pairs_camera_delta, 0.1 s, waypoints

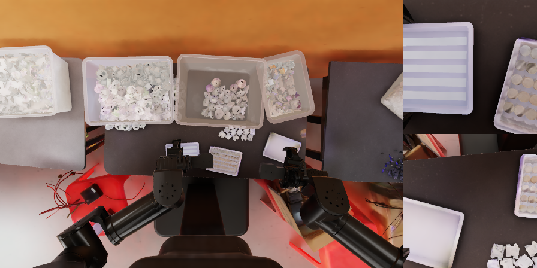R 304 115 903, -2 -7 100, 11 -99 -7, 107. L -90 85 958, -1 -6 100, 4 100 6, 96. Camera 950, 1 7 -100

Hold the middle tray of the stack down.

R: position x=+41 y=+0 z=+0 rotation rx=-0.1 ry=+1.0 rz=-1.3 | L: position x=+1 y=-1 z=+2 rotation rx=+0.4 ry=+0.0 rz=-0.2 grip=+11
